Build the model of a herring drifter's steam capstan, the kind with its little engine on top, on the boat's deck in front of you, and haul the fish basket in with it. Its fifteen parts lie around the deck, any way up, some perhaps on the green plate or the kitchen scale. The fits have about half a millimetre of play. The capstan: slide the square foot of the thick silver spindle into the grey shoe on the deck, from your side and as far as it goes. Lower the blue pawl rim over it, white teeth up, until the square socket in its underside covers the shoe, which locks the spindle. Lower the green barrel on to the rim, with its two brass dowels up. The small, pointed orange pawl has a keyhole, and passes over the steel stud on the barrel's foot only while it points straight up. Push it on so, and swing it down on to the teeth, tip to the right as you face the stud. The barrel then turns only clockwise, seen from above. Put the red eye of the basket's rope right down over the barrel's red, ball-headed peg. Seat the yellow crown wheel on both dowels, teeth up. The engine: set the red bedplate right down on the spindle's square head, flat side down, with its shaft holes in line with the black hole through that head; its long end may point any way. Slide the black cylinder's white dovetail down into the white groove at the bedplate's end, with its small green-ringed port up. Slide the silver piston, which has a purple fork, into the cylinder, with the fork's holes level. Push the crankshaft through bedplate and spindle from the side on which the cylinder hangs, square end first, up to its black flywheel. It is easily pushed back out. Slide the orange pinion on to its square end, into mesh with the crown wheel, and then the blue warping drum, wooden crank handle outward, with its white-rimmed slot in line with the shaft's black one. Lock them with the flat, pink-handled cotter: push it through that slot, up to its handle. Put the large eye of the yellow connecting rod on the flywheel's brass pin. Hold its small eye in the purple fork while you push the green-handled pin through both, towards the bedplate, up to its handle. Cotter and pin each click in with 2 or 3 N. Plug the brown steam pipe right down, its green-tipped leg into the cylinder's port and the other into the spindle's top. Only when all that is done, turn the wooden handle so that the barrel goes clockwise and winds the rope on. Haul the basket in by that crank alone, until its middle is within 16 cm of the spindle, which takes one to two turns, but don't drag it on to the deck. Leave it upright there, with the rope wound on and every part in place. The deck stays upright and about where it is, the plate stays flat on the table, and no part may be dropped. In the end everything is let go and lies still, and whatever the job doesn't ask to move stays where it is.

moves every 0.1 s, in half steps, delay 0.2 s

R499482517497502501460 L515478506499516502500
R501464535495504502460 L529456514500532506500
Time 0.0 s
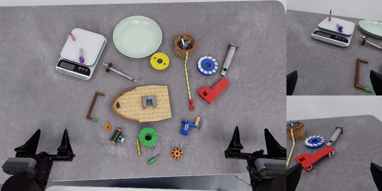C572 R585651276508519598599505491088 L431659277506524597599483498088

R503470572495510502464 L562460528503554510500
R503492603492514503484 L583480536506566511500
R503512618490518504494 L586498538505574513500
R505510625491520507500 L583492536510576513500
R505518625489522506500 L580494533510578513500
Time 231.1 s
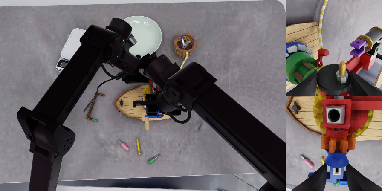C572 R513654291478598499597522505025 L512655314572567484569428509040

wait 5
R504476500
R511454500
R527442476508492501500
R542446450517484501500
R523488417532470502500
R499534398545460506500
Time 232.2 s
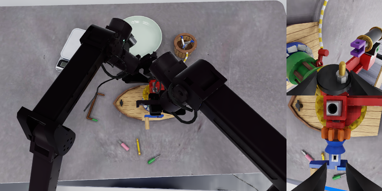C572 R515649290478597500597522506025 L512655314572567484569428509040

R461564404555452509500
R439566423559452514500
R417566449560454516500
R406564461559456515500
R405550489550466516500
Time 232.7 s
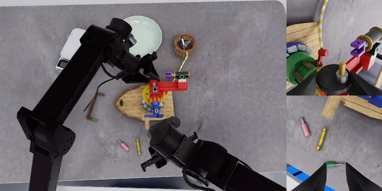C572 R513657266471593522588516545025 L512655314572567484569428509040

R408540508540472514500
R428530527530482512500
R446526527522486509500
R470508520514494508500
R485496511508498506500
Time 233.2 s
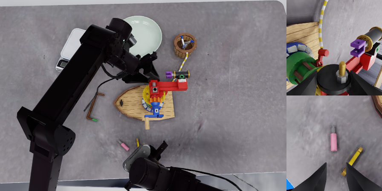C572 R494672261457581540570502571025 L512655314572567484569428509040

R493490508505500504500
R496492505
R496492505
R496492505
R496494505
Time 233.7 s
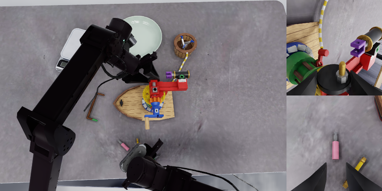C572 R490674263454578543567500574025 L512655314572567484569428509040

R497494503
R499496502
hold
hold
hold
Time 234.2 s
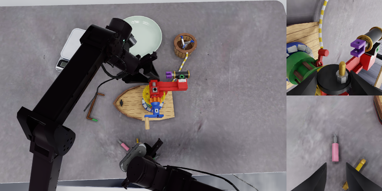C572 R490673263453577543568500574025 L512655314572567484569428509040

hold
R493514506
R487530512
R481542516
R476544516
R478536512
R484528508
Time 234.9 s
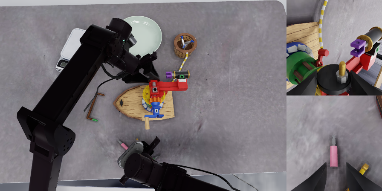C572 R488679266454577544568499573025 L512655314572567484569428509040

R490514504
R494506500
R494502498
R497502497
R500504496
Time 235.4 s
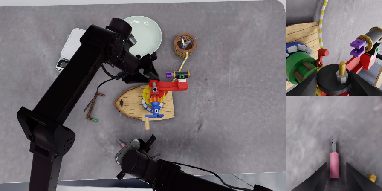C572 R485683268453576545568499573025 L512655314572567484569428509040

R500504496
R500504496
hold
hold
hold
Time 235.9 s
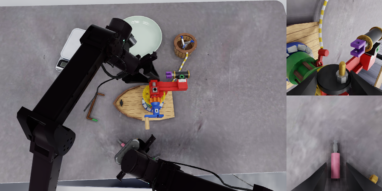C572 R485683268453577544568500573025 L512655314572567484569428509040

hold
R501500498500500500476
R500500500500500500476
R500500500500500500489
R500500500500500500491
R500500500500500500491
R500500500500500500491
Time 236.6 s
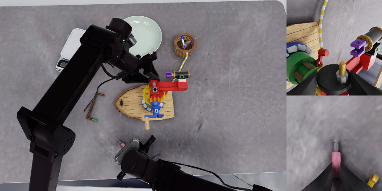C572 R485683268453577544568500574010 L512655314572567484569428509040

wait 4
R506480496
R510460491
R534444486493506501491
R558444480486512503491
R565452488464526509491
R560462496447538513491
R551466502439544516491
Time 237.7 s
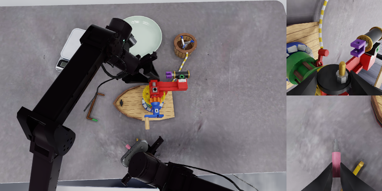C572 R492672265452577541571506570010 L512655314572567484569428509040

R542466502439546518491
R537468504436546519491
R533468505436546519491
R530468506436546519491
R527466507438546520491
